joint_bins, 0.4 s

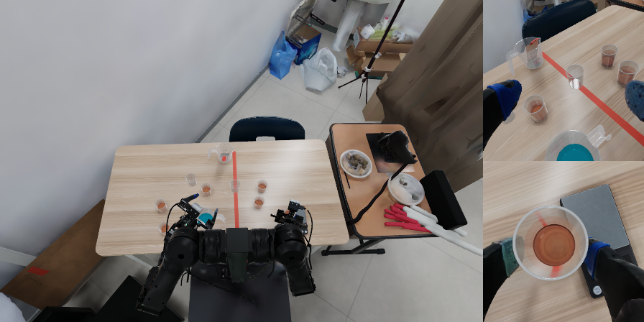R joints -26 17 1 99 24 -20 -29, 228 -252 75, 61 -21 -77, -33 -94 0, 49. L joints 45 -32 -9 123 -11 -22 -6, 226 116 247, 80 -55 -24, -59 -79 -16, 93. Camera -171 5 1276, 50 -3 -87, -3 -100 2

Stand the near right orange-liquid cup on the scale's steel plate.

137 142 142 110 143 146 127 130 128 128 128 128 128 128 128 255
